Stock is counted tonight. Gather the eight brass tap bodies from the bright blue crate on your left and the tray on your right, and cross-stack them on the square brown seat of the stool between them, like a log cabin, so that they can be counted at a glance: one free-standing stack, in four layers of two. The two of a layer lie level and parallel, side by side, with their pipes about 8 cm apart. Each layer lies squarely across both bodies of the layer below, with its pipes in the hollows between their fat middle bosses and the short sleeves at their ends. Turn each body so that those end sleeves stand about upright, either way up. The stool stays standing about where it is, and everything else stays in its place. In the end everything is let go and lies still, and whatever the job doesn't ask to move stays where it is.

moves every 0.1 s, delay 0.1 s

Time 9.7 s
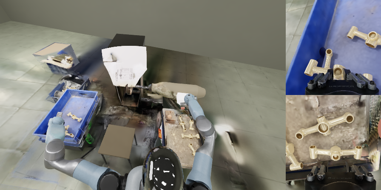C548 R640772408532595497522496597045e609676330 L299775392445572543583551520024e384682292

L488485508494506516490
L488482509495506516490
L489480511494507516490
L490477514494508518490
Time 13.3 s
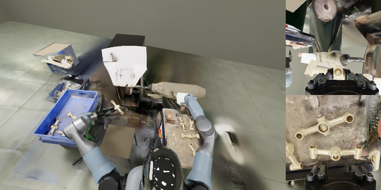C548 R640772408532595497522496597045e609676330 L441750417584530545449518584024e408662324

L523522449494522510490
L514525444493522511490
L507525441492522511490e498496497
L501524441492521510490e493498493
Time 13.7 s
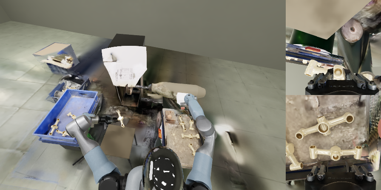C548 R640772408532595497522496597045e609676330 L449762392587548511476523594024e411660326

L500519448493519508490
L501521454494518507490
L500525459494515507490e501504503
L499527470495510505490e495512500
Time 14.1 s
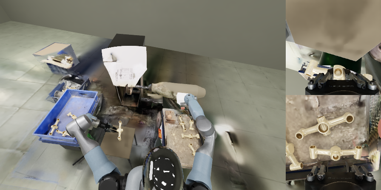C548 R640772408532595497522496597045e609676330 L448774369579559481499532595024e411660326

L503525484498506502490
L503523495
L502519499e491518497
L501510503e490512494
